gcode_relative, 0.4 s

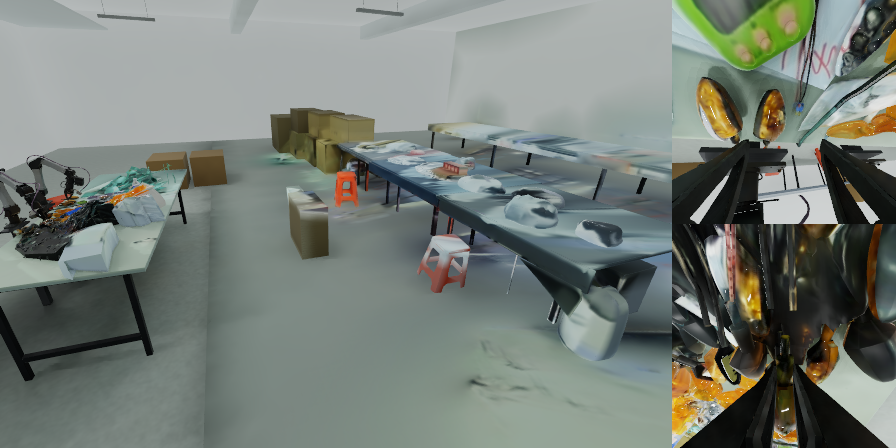R 246 -319 76, 26 4 -97, -97 6 -25, 16. L 211 208 72, -27 -23 -93, 34 -93 13, 71. Camera 1726 -3287 1052, 27 88 -39, 95 -30 0

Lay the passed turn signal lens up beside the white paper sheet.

T1 G91 G1 X34.4 Y74.7 Z27.3 A-1.7 B-11.1 C1.6 S0.0
T2 G91 G1 X46.1 Y-31.2 Z29.7 A-11.8 B-7.3 C19.1 S88.3
